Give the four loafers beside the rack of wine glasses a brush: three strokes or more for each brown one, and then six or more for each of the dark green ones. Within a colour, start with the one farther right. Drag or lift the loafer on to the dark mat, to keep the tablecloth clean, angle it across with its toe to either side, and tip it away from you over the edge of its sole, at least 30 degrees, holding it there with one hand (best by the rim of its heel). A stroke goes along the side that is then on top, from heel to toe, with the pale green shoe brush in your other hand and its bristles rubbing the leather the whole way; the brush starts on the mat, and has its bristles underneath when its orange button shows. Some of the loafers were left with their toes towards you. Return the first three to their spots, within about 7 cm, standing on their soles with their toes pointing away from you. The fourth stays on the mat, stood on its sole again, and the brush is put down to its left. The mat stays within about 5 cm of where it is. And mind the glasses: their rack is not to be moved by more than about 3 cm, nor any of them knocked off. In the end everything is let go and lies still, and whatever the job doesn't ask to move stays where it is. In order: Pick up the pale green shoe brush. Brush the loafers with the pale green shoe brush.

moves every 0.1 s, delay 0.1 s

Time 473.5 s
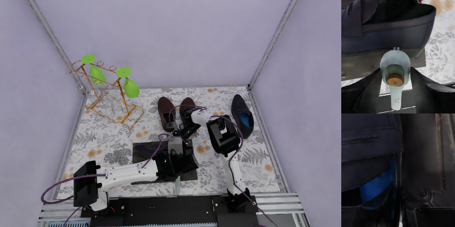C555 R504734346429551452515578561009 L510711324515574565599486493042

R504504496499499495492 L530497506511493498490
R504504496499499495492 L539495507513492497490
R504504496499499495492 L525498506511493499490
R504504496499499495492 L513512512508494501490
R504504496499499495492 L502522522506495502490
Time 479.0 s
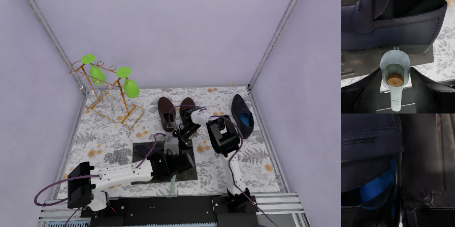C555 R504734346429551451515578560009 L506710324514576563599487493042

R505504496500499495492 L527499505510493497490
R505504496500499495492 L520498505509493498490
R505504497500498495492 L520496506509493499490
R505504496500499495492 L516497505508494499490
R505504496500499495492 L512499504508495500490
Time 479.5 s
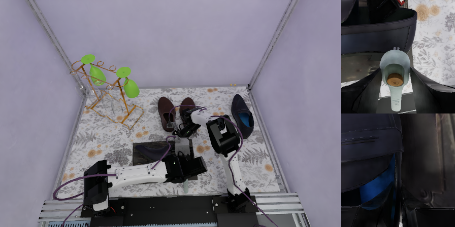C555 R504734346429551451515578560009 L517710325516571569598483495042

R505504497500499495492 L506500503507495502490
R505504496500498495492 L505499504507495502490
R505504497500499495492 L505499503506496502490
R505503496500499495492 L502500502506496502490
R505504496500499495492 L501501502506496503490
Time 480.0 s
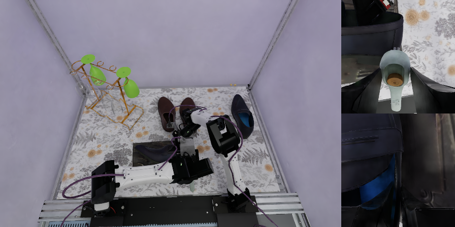C555 R504734346429551451515578560009 L522709325516568571598481497042

R505504497500499495492 L500501502505496503490
R505504496500499495492 L498502502505497504490
R505504497500499495492 L494502502504497504490
R505504497500499495492 L492502501504497504490
R505504497500499495492 L492502501504497504490
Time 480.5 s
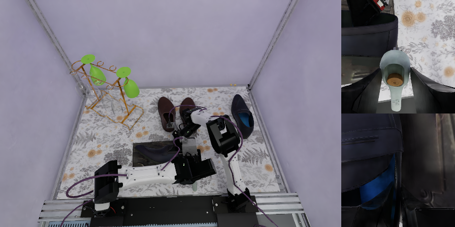C555 R504734346429551451515578560009 L524709326516568572598480497042

R505504496500499495492 L492502501504497504490
R505504496500499495492 L493502501504498504490
R505504496500499495492 L495502501503498503490
R505504497500499495492 L496502501
R505504497500499495492 L498501501
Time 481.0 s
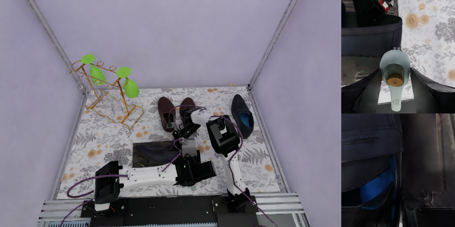C555 R504734346429551451515578560009 L522710326512565575599483499042

R505504497500499495492
R505504496500499495492
R505504497500499495492
R505504497500499495492
R505504497500499495492 L504512508499501500490
R505504497500499495492 L507524517498501500490
R505504497500499495492 L509531522
R505504497500499495492 L490529518498499506490
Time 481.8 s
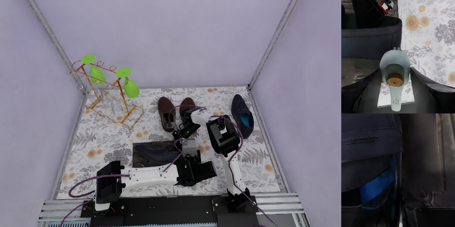C555 R504734346429551451515578560009 L523713328511564576599483500042

R505504497500499495492 L472520510498497511490
R505503497500499495492 L464511502498497512490
R505503497500499495492 L450512502499494517490
R505503497500499495492 L436512501499492521490
R505503497500499495492 L426512501499491525490
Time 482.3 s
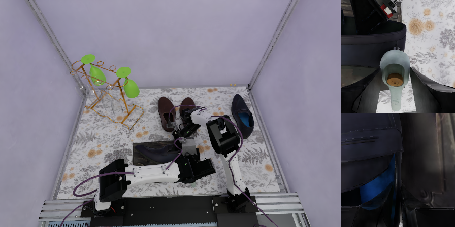C555 R504734346429551451515578560009 L522715330509565576598483503042

R505503497500499495492 L415510503499493527490
R505503497500499495492 L422511504499494527490
R506503497500499495492 L418508506498495527490
R506504497500499495492 L422505509498496524490
R505503496500499495492 L419502514494498520490
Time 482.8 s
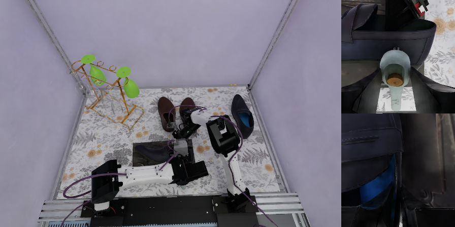C555 R504734346429551451515578561009 L508715328499566575600493507042

R505503496500499495492 L429501514495498518490
R506503496500499495492 L430500517491500516490
R506504496500499495492 L433502517490502515490
R506503496500498495492 L427504519486505514490
R506503496500498495492 L420505523485506514490
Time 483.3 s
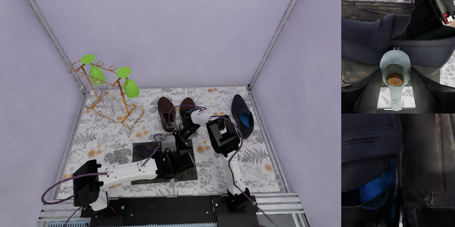C555 R504734346429551451515578560009 L494711332501571570600493506042

R506503496500498495492 L425509520484507514490
R506503496500498495492 L431513517483511513490
R506503496500498495492 L435518516483514511490
R506503496500498495492 L441519514484514510490
R506504497500498495492 L439520515486515509490
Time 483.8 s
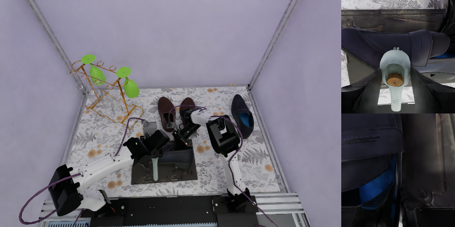C555 R504734346429551451516579560009 L475708341508582557599490501042

R506504497500498495492 L439522515487516509490
R506504497500498496492 L445523513487517506490
R506504497501498496492 L457501501490515506490
R506504497501498496492 L472479488493513506490
R506504497501498495492 L500477474497511504490
